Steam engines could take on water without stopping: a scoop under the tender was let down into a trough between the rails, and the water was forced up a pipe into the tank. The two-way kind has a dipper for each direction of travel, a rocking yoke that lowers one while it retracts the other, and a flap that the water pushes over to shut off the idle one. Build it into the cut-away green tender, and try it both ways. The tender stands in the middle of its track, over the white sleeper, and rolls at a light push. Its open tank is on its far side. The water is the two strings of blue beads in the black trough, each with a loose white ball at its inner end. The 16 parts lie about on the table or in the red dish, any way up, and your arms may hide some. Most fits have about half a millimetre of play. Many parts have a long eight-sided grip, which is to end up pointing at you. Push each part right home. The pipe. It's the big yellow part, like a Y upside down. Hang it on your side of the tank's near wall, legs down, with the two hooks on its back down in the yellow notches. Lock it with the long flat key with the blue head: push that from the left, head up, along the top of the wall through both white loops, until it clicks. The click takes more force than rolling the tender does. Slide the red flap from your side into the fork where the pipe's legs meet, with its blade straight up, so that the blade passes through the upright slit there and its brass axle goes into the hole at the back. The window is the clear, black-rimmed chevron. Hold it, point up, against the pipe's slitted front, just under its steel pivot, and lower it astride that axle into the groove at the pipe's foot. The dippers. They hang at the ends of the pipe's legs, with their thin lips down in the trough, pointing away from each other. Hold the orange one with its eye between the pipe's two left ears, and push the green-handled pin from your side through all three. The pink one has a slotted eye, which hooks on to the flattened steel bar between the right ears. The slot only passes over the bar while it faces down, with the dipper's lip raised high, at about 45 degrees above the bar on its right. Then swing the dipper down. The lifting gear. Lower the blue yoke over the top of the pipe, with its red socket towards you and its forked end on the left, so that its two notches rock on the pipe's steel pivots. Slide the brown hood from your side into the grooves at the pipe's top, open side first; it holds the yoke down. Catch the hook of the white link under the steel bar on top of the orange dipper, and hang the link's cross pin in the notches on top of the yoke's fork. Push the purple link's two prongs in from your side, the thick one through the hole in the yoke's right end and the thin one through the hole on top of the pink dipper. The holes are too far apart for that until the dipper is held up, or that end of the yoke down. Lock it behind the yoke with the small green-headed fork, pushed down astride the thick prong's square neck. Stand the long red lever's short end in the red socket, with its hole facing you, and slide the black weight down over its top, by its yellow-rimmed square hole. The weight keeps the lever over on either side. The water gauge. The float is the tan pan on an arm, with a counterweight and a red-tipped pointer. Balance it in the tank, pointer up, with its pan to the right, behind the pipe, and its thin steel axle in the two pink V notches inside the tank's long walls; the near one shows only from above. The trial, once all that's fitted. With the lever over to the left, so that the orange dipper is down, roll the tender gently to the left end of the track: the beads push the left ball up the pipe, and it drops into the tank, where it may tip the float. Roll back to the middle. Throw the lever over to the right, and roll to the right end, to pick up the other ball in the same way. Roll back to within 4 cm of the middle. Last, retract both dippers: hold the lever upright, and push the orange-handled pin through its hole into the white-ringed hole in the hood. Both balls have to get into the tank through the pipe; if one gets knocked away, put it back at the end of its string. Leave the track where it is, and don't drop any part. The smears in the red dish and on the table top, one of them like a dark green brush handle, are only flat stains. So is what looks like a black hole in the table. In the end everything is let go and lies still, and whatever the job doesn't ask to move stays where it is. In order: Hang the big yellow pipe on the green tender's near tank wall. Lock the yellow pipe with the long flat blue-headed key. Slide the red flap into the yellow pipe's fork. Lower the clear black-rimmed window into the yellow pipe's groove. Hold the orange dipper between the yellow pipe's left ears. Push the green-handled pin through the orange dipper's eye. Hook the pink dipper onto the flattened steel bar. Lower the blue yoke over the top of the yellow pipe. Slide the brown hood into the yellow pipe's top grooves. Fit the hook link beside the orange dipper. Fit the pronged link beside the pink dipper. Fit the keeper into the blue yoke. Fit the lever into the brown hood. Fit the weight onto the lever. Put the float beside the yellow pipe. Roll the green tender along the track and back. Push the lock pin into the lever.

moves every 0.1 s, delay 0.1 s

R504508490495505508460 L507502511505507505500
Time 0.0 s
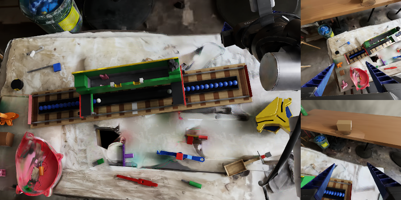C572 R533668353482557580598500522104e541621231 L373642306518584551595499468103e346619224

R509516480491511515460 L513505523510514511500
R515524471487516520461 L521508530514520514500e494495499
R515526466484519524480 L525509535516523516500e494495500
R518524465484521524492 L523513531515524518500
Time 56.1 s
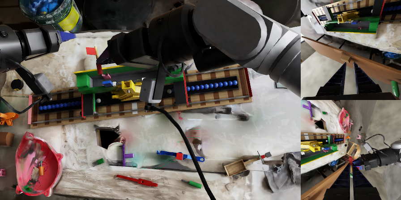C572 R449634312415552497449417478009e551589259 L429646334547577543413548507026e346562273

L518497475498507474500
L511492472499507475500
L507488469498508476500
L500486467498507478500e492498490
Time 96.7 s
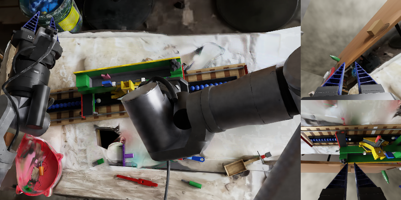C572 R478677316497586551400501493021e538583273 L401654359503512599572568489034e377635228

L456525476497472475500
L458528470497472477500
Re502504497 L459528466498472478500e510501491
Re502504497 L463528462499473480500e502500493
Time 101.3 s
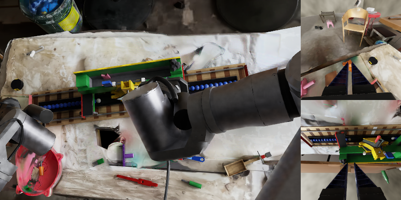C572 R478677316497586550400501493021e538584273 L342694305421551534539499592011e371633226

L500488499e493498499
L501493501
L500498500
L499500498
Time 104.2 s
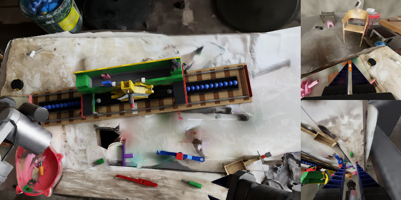C572 R505698246452586518468502405034e570579220 L342690305421551534539499592011e369633226

R499504498
R500501498
R499501498
R499501498
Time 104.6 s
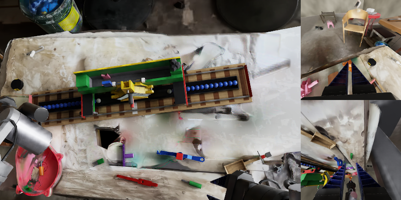C572 R505700246452586518468502405034e569581220 L342690305421551534539499592011e369633226

R498500498
R498500498
R498500498
R498500498
R498500498
R498500498
R498500498
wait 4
R495509501
R490517503500501499500
R489520505
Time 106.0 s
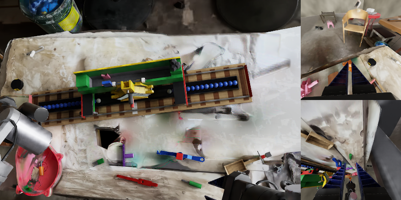C572 R503703245452586517468501405034e568584220 L342690305421551534539499592011e369633226

R490519505500500498500
R493517505
R494513505
R498510503
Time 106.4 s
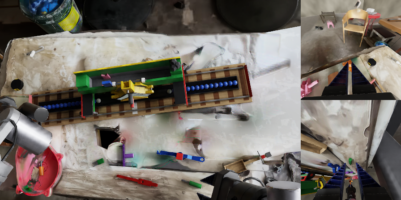C572 R498710247453587517468502405034e566592222 L342690305421551534539499592011e369633226

R499506502
R501503502500501499466
R502501502500501500466
R501500501500500500481
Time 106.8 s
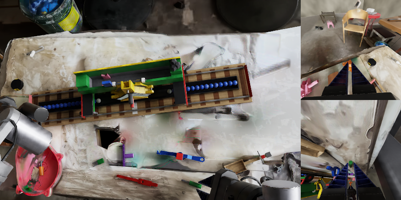C572 R497712247454587517467502405015e565594222 L342690305421551534539499592011e369633226

R502501501500500500490
R501500502500500500490
R501500502500500499490
R501489502e504492495
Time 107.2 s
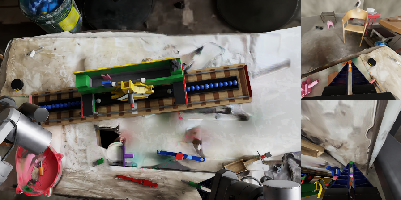C572 R497712247454587517468502405011e565593222 L342690305421551534539499592011e369633226

R500477501e508483493
R501473502
R500473501
R500484501
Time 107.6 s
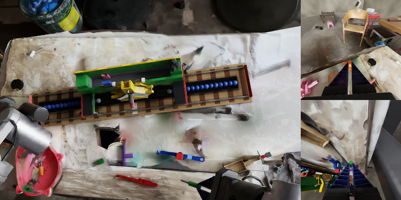C572 R498703247454587517468502405011e567588221 L342690305421551534539499592011e369633226

R500495501
hold
R502500502
R502500502
R502500501
R502500501
R502500501
R502500502
R502500502
R502500502
R502500502
R502500501
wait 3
L503485505501504501490
L506469509503508503490
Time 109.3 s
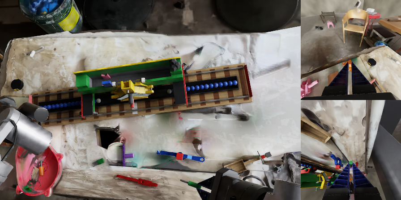C572 R497701247454587517468502405011e568585221 L342689305421550535540499592011e369633225

L512457514505512505490
L516452517506515506490
L519451520507519507490
L522452520507520509490e485492485
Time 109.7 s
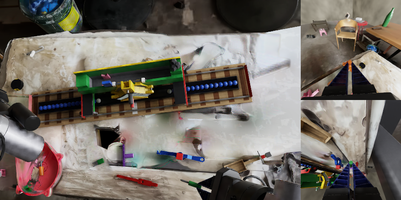C572 R498701247454587517468502405011e568585221 L347671312426540553557497582011e362630222

R490490507498507505490 L526453520507522511490e486492487
R480481514495513510490 L529455519507522511490
R466478521492518515490 L531456517506523514490
R458479528490522518490 L535457516506524516490
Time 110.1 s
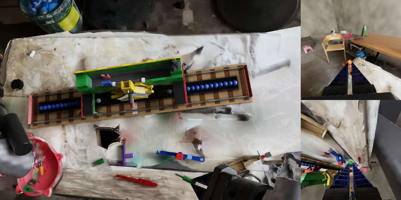C572 R492696251448583519455492411011e568586221 L357650320442521578580501560011e354625218

R452482532489523521490 L538460513505524518490
R452488531487523521490 L540461511505524519490
R454494533486522521490 L544464509505524522490
R453495534487522522490 L547466507506525524490
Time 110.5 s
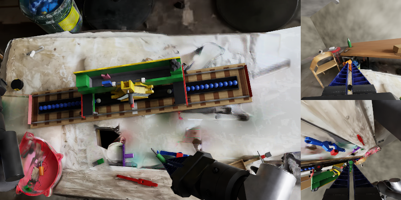C572 R473690265433569527434461436011e564595222 L373633324470500595593522529011e344617219

R454500533486520522490 L549473503505525526490
R454503532485519523490e471534524 L549477500504524528490
R456508531486517522490e466531532 L549484497504523528490
R457512528486515521490 L548489495504522529490
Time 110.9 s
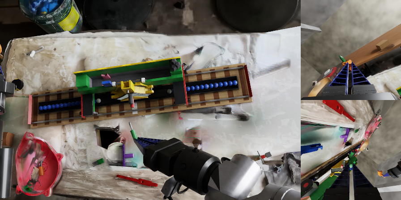C572 R454689280421549537439427468011e553610229 L393621325508488599582558500011e335607224

R465516524488511517490 L546499493503520530490
R471518520491508514490 L544503491504519530490
R480517517494506509490 L540512490503519531490
R486514515496503506490 L538517489502518532490
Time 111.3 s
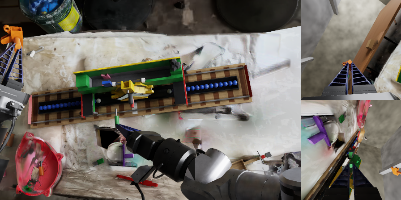C572 R441695290417534544457410491011e538621239 L412622320542493591545588486011e331599230

R492510516498502504490 L533524488501517533490
R494507516 L531527487500516532490
R497504509 L525532487500515531490
R498501503 L522535486499514530490
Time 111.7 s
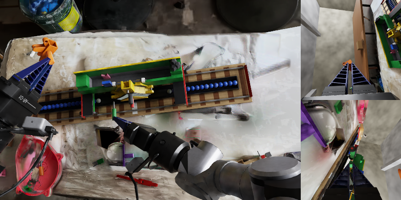C572 R438698297417532546462408495011e530624243 L425634315560517578493598484011e329593237

R498500499 L515541487498513531490
R497499499 L513542486498512530490
R497499499 L508547485497511530490
R497499499 L508550482495511529490
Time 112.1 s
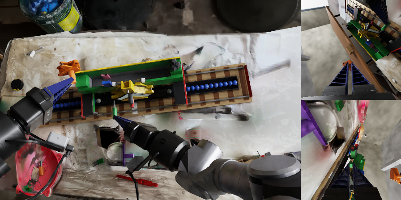C572 R438699297417532546462408494011e529624244 L429652309557548567445583488011e333591248

R498499499 L503552485495509527490
R498499499 L501553486495507525490
R498499499 L499552493495505521490
R498499500 L499550499495504516490
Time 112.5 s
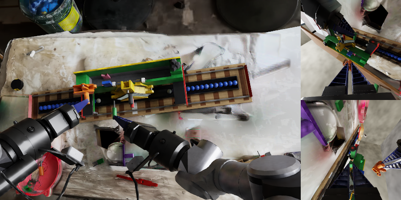C572 R438699297417532546462408494011e529624244 L428675303540572557416554492011e342597260

R498499500 L499544506497503511490
R498499499 L502539508499502507490e524510518
R498500499 L504530508500501503490e521507515
L505522507
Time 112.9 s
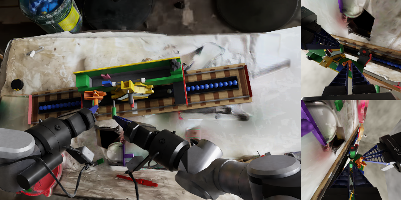C572 R438699297417532546462408494011e529624244 L428693304531579553409541492011e351602266

L504512504
L503504500
L503501499
L503500499
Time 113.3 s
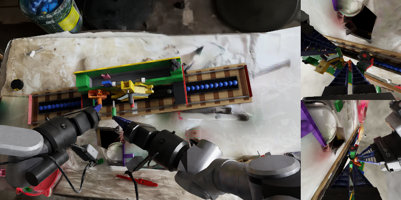C572 R438699297417532546462408494011e529624244 L428697306530579553409540493011e354604267

L503500499
L503500499
L503500499
L503500499
L503500499
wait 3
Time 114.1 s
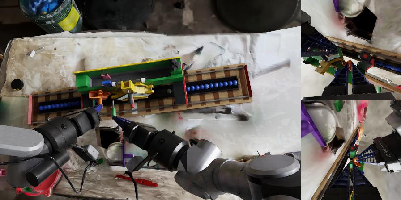C572 R438699297417532546462408494011e529624244 L429697306531579553409540493011e355604267

hold
R500500502499499500490
R501500504498499500490
R501501504
R502502501
R501501502
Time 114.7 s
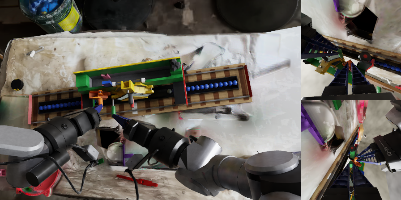C572 R438699298416532545462408495011e529623245 L429697306531579553409540493011e355604267

R500500504
R500500505
R499500505
R499500503
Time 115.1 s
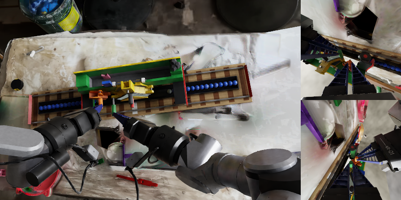C572 R438699300416532545462408495011e528623246 L429697306531579553409540493011e355604267

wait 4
L499500500
L500501500
L501502500
L502503500
L502502500e504499504
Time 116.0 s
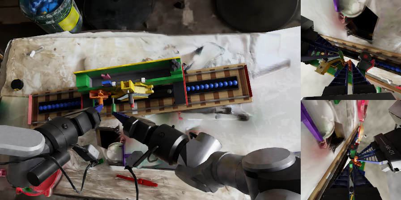C572 R437699300416532545462408495011e528623247 L429697306531579553409540493011e355604267

L501503500e504499504
L502502501
L502502500
L502501500
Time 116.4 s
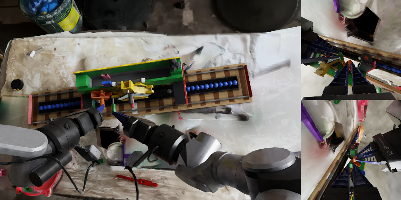C572 R437699300416532545462408495011e528623247 L430698306531579553409540493011e356604268

L500501501
hold
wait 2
L501501500
L502502500
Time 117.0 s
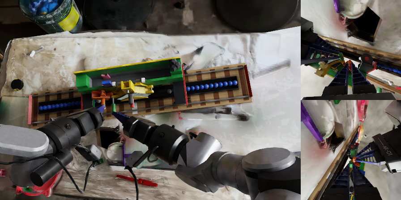C572 R437699300416532545462408495011e528623247 L430698306531579553409540493011e357605268

L502503500
L501503500
L501503501
L501502501
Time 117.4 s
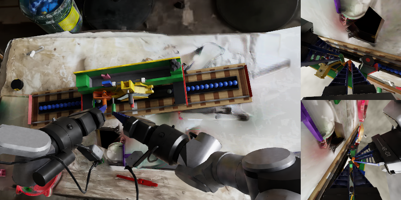C572 R437699300416532545462408495011e528623247 L431699306531579553409540494011e358605268

hold
hold
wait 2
R500500502
R500500504
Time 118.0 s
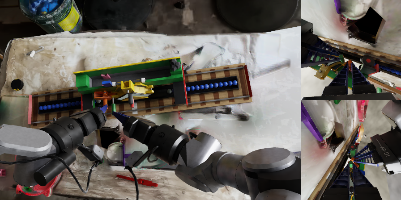C572 R437699300416532545462408495011e528623247 L432700306531579553409540494011e358606268

R500500505
R500500505501499500490
R500500503
hold
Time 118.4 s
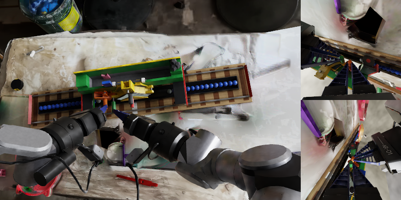C572 R438699302416532544462408495011e527623248 L432700306531579553409540493011e358606268

hold
hold
R500499503
R499499505
R499500506
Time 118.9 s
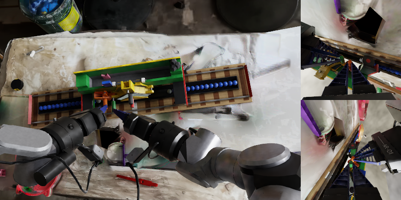C572 R437699303416532544462408495011e526623248 L431700306531579553409540493011e358606268

R499500507
R500500504
hold
hold
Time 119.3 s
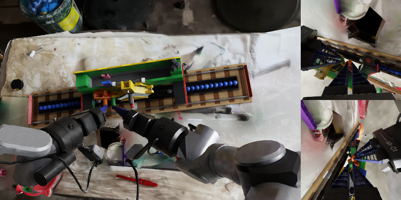C572 R437699305416532544462408495011e525623249 L431700306531579553409540493011e358606268

hold
R500500501
R500500503
R500500502
hold
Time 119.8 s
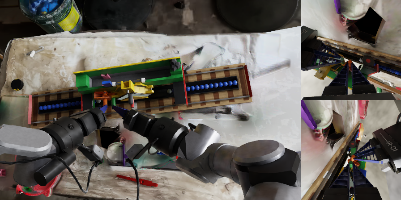C572 R437699305416532544462408494011e525623250 L431700306531579553409540493011e358606268

hold
R500499502
R500499502
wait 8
R500500502499501500514
R500500502499501500508
hold
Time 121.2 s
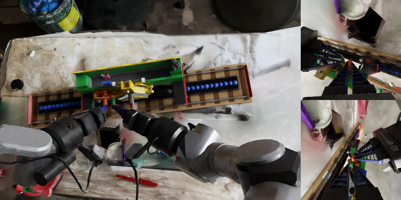C572 R437699306416532544462408495017e525622250 L431700306531579553409540493011e358606268

R501501497
R501501497
R501502498
R501502498
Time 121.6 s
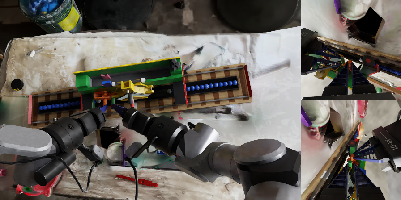C572 R437698306416532544462408495019e526622250 L431700306531579553409540493011e358606268

R510498494
R519495489
R523495488
R519494488
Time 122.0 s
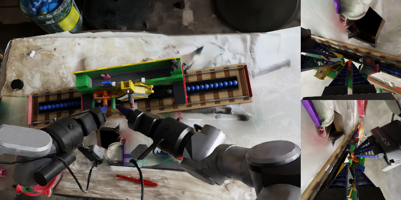C572 R442697304416532544462408495019e530621249 L431700306531579553409540493011e358606268

R510497492
R503500495
R499501497
R500501498
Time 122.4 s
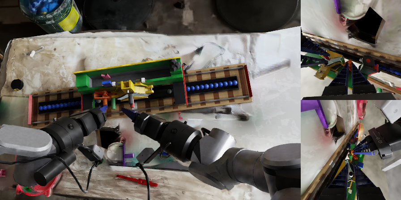C572 R446695302416532544462408495019e534619247 L431700306531579553409540493011e358606268

R500501498
R500501498
R500501498
R501502497
R501502498
R500501499
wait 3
L499501499500500498490
